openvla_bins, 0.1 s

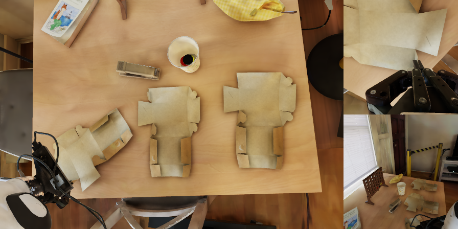R -321 217 884, 23 9 97, 62 75 -22, 2. Camera 848, -24 -12 -96

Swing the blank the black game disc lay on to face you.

123 122 130 132 130 141 1
